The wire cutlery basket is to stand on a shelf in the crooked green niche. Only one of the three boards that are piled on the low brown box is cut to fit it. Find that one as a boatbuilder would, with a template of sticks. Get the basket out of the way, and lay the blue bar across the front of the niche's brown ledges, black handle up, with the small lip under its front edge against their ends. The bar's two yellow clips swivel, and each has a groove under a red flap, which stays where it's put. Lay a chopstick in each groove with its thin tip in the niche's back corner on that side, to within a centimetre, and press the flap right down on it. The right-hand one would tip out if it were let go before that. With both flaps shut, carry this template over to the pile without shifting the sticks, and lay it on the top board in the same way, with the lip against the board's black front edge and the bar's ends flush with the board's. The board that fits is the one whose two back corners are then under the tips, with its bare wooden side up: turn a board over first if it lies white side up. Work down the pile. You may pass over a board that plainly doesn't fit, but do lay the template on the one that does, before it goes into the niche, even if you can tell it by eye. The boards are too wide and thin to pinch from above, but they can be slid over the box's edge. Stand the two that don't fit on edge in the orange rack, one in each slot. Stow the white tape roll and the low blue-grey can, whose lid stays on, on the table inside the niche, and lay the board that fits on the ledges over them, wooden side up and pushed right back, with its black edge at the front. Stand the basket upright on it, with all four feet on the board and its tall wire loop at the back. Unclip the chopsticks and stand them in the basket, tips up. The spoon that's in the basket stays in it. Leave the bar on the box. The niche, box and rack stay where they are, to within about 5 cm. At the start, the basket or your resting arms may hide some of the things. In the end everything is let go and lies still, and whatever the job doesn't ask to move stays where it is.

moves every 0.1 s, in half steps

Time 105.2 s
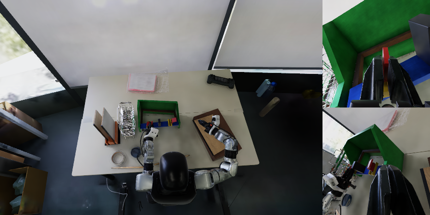C561 R552748366435526571564569534000e584745293 L479766373508506600590543490006e475772282

L492502503492492473494
Re500500500 L496504501495496480494e499500503
Re500500500 L496506501496496489494e492500501
L496504501496494482494
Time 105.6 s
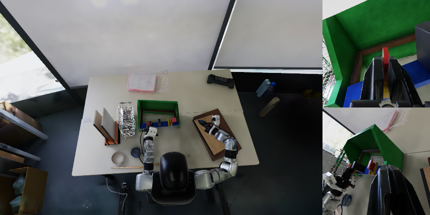C561 R552748366435526571564569534000e584745293 L479766373506506600594533493006e476772283

Re500500500 L496504501494494483494e501500502
Re500500500 L496506501496496489494e492500503
L496506501496496482494
Re500500500 L496506501496496482494e501500502
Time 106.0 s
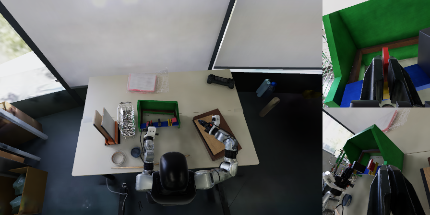C561 R552748366435526571564569534000e584745293 L478765373503506600597524495006e475772283

L494502500495492474494
Re500500500 L496504501496496482494e501500502
Re500500500 L496506499496496489494e492500501
L496506499496496482494
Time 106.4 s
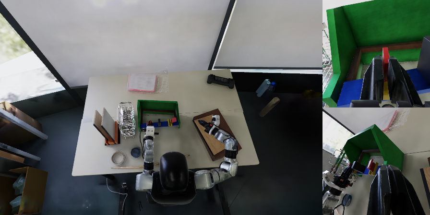C561 R552748366435526571564569534000e584745293 L477764374501507600599514498006e476772283

Re500500500 L496506501496494482494e501500502
Re500500500 L496506501496496489494e494500500
L496506499496496482494
Re500500500 L496506499496496484494e500500500
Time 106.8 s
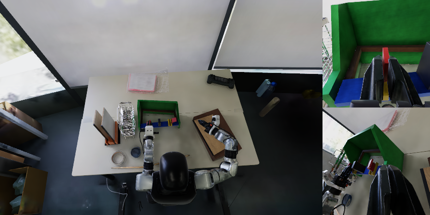C561 R552748366435526571564569534000e584745293 L477764374499507600600505501006e476772284

L492504501497492473494
Re500500500 L496506499498494482494e503500501
Re500500500 L496506499498496488494e492500501
L496506499498496482494
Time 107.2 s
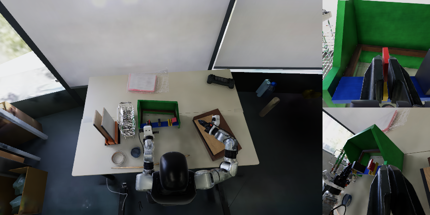C561 R552748366435526571564569534000e584745293 L476763374496507600600494504006e476772284

Re500500500 L496506501496496484495e500500500
Re500500500 L496508499496496489494e494500500
L496506499498496482494
Re500500500 L497506499498496484494e499500498
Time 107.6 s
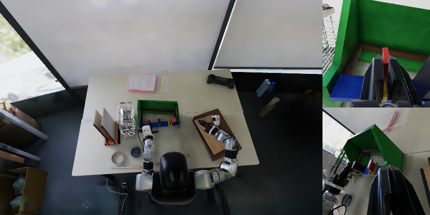C561 R552748366435526571564568534000e584745293 L475763374494507600599484507006e476772284

Re500500500 L496506499499496490494e494500500
L496506499498494482494
Re500500500 L496506499498496484495e500500500
L491506499499492475494
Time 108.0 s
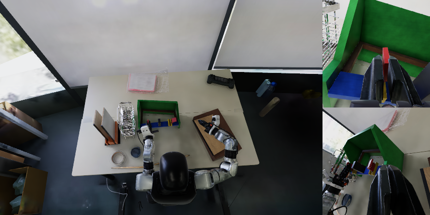C561 R552748366435526571564569534000e584745293 L474763374491507599596475510006e476772284

Re500500500 L496506499498496484494e497500499
Re500500500 L496508499499496490495e491500499
L496508499500496483494
Re500500500 L496506499500494483494e499500498
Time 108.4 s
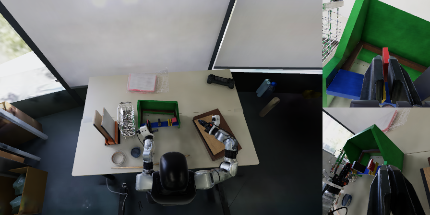C561 R552748366435526571564569534000e584745293 L473762374489506599593466512006e476772284

Re500500500 L496508499498496488494e491500499
L496508499500496481494
Re500500500 L496508499500496483495e499500498
L491506499501492474494
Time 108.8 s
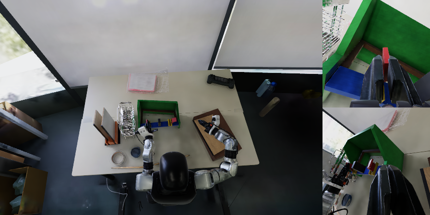C561 R552748366435526571564569534000e584745293 L472762373487506599589456515006e476772284

Re500500500 L495508498500496483494e499500498
Re500500500 L497508499499496490494e491500499
L495508498500496483494
Re500500500 L495508498500496483494e499500498
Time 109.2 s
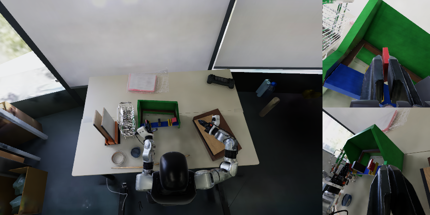C561 R552748366435526571564568534000e584745293 L471762373485506599584448516006e475772284

L490506497503492473494
Re500500500 L495508498500494483494e501500497
Re500500500 L497508499499496490494e491500499
L497508497502496482494
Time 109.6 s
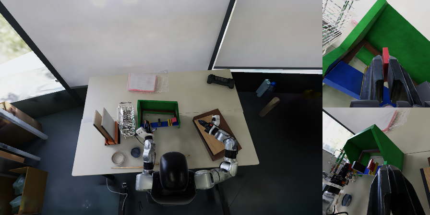C561 R552748366435526571564569534000e584745293 L470762373482506598578439518006e476772283

Re500500500 L497508497503496484495e501500496
L492508496504492475495
L496508499500496483494
L497508499500496489494
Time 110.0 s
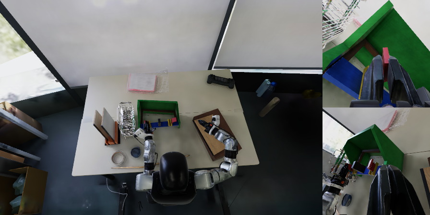C561 R552748366435526571564569534000e584745293 L469762372479505598569430519006e477772283

L500508500
L500506500
L502508499
L502508499
L500508500
L502508499
L502508499
L502508499
L502508499
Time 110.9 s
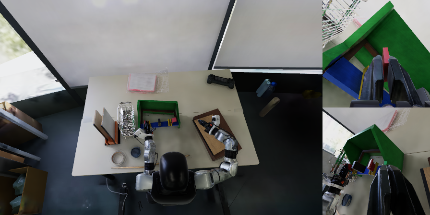C561 R552748366435526571564569534000e584745293 L469762372478504598569430518006e477772283

L502508499
L500508500
Re500500500 L501506502e492500501
Re500500500 L501506502e485500501
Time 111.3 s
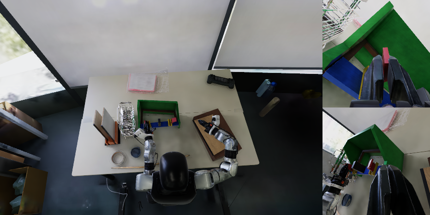C561 R552748366435526571564569534000e584745293 L469762372478504598569430518006e477772283

L497506499501498485495
Re500500500 L497506499501498485494e497500499
L493504498506494475494
Re500500500 L497504499504496482494e500500500
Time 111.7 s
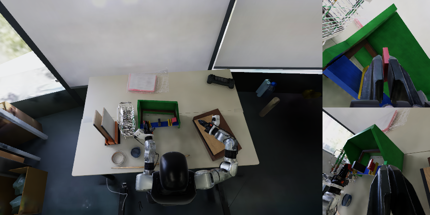C561 R552748366435526571564569534000e584745293 L468762372476504597561423518006e476772283

Re500500500 L497502499502498489494e492500501
L498502501505496483494
Re500500500 L498502501505496483495e499500503
L494500500508494474494
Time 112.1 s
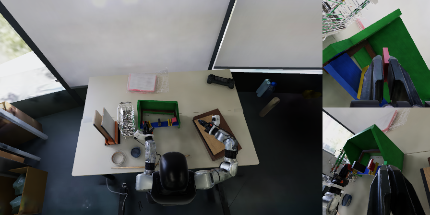C561 R552748366435526571564569534000e584745293 L467763372473504596553417518006e477772283

Re500500500 L498498501505498483494e499500503
Re500500500 L498498501503498490494e492500503
L497498499507496483494
Re500500500 L497498499507496483494e501500502
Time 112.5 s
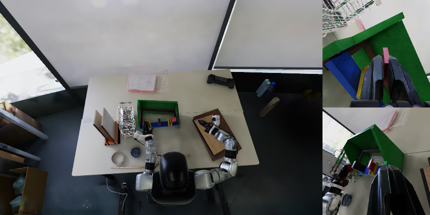C561 R552748366435526571564569534000e584745293 L466763371471504596545412517006e476772283

L493500498510494475494
L497498499507496483494
L498498501505498490494
L501496502
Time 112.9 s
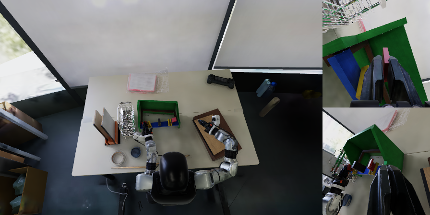C561 R552748366435526571564569534000e584745293 L466763371469504595537408515006e477772283

L501496502
L501496502
L501496502
L501496502
L501496502
L501496502
L501496502
L501496502
L501496502
hold
L501496502502500499519
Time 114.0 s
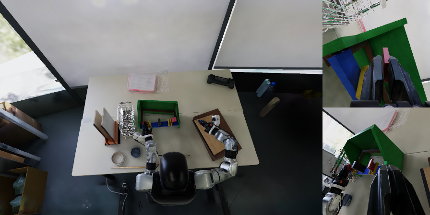C561 R552748366435526571564569534000e584745293 L466763371470504595536408515008e478772283

L501496502502500499519
L500496500502498499513
L497496499
L497496499
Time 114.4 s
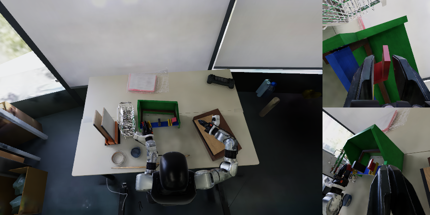C561 R552748366435526571564569534000e584745293 L466764371470504595536408515023e478772283

L496496499
L496496499
L501492472501512502500
L505490447501524502500
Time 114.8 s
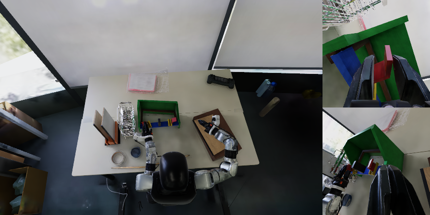C561 R552748366435526571564569534000e584745293 L466764369473505596537408515023e476772280

L514486440504534505500
L524486447507536508500
L524494455510536516500
L524500460510534522500
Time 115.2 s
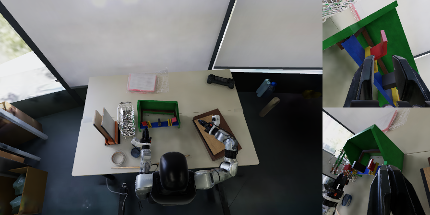C561 R552748366435526571564569534000e584745293 L469764359495501600547412503023e467772268

L523504462509534526500
L520506461509532526500
L518508462509532526500
L516508462509532526500
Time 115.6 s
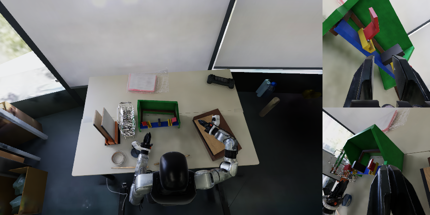C561 R552748366435526571564569534000e584745293 L475766353518497598559421486023e459768262

L516508462510532528500
L514512461508530529500
L512514462509530531500
L512514462509530531500
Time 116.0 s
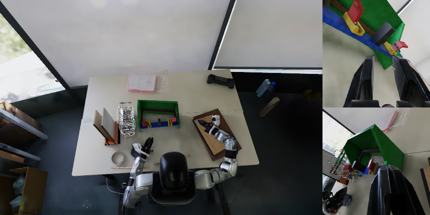C561 R552748366435526571564569534000e584745293 L480768346540496592566432468023e452764259

L510516462509530531500
L510516462509530531500
L510516462507530531505
L510516462507530531505
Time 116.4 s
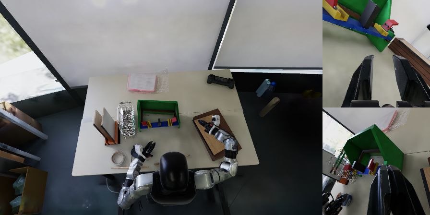C561 R552748366435526571564569534000e584745293 L483771339559501581568446451026e447760258

L512516462509530531500
L512516462509530531500
L511516460510530533500
L511514460510530533500
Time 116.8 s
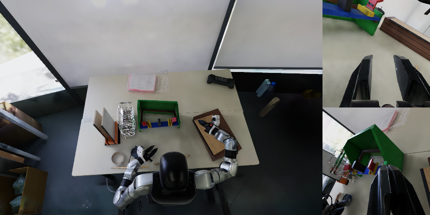C561 R552748366435526571564569534000e584745293 L487774332574510567565461435027e443756258

L514512461511532530500
L514512463511532530500
L514514463511532530500
L514512463511532530500
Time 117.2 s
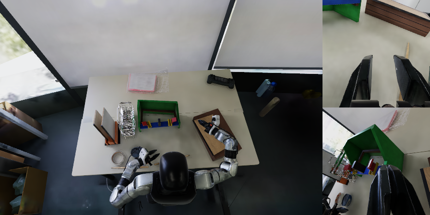C561 R552748366435526571564569534000e584745293 L491777325584521551555475420027e439753259

L514512463511532530500
L514512463511534530500
L508508476509522520500
L506508481509518518500
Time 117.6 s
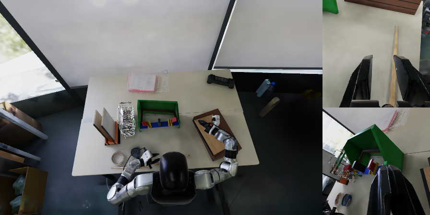C561 R552748366435526571564569534000e584745293 L494779319588531536542486410027e437750261

L506506481507518519500
L507506478507520521500
L502504487505512513500
L501504491506508511500
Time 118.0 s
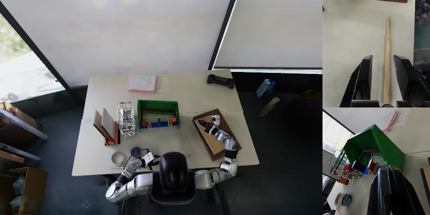C561 R552748366435526571564569534000e584745293 L496781315588538528533491406027e435749263

L501504491506510511500
L502504489507512513500
L502504489505512513500
L502504489505512513500
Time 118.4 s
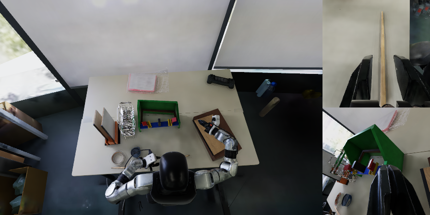C561 R552748366435526571564569534000e584745293 L497782313587543522526495404027e435748264

L499502492503508509500
L497500497504504505500
L496498501
L494498502
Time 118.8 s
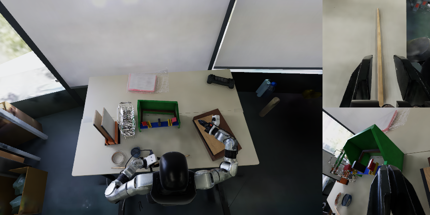C561 R552748366435526571564569534000e584745293 L497782312587546519523496403027e434747265

L495498504
L495496504
L495498504
L495498504
L495498504
L495498504
L495496504
L495496504
L495496504
L493498505
L493498505
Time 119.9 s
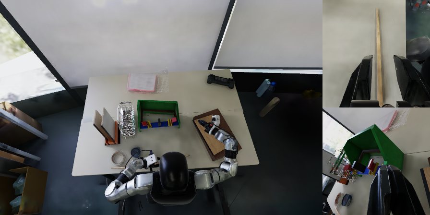C561 R552748366435526571564569534000e584745293 L497782311587546519523497403027e434747265

L495498504
L495498504
L495498504
L505516507
L514532510503496501500
